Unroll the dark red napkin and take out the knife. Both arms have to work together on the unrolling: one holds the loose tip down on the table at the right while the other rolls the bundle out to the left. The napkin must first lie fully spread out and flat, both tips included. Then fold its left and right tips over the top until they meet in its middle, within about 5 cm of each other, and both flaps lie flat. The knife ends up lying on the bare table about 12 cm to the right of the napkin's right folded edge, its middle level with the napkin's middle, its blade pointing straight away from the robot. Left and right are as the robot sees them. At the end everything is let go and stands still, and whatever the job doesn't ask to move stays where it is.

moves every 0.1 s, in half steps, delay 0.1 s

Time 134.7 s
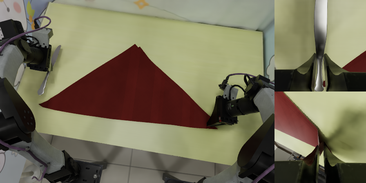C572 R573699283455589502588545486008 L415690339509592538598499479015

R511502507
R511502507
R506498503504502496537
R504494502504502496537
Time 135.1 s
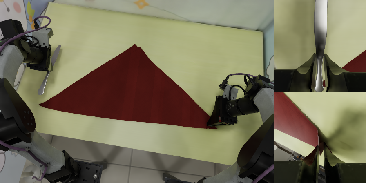C572 R573699283455590502589544486012 L415689340510592539598498479015

R506494501504502496528
R513504505503500494500
R515504505504502496500
R519502504503502494500
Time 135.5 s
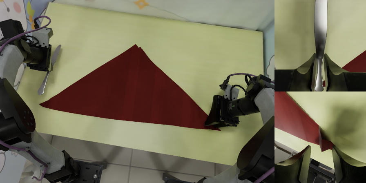C572 R573697282457590501589543486042 L415689340510592539598498479015

R519502504503502494500
R513502507506502495500
R511502507506502497500
R507502509506502499500
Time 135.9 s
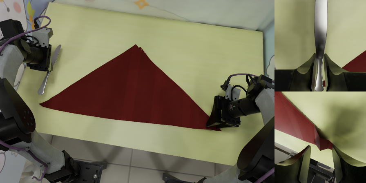C572 R575698281460592500591540486043 L415689340510592539598498479015

R505502510506502501500
R503502512506502501500
R503500512506502501500
R501500512506502501500
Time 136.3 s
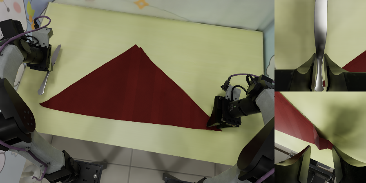C572 R576698281460592500591539486043 L415689340510592539598498479015

R501500512506502501500
R499500512506502503500
R499500512506502503500
R499500512506502503500
R499500512508502503500
R503502510506502501500
R509504507506502499500
R511504507506502497500
